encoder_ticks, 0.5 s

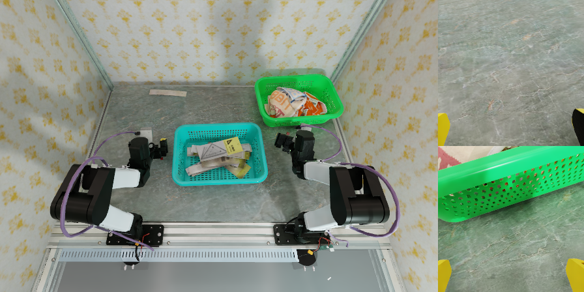R joints 1 86 26 27 9 13, 376 -318 62, 83 -13 -54, -22 -97 -11, 93. L joints -4 87 20 38 -11 -4, 366 290 59, 88 9 -48, 8 -100 -4, 93. Camera -112 3 855, 50 -1 -87, 0 -100 0
2064,3026,2345,2354,2150,2199,93,2005,3042,2278,2482,1917,2003,93

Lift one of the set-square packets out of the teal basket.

2175,3002,2696,1782,2154,2450,93,2151,2899,2425,2093,2228,2248,93
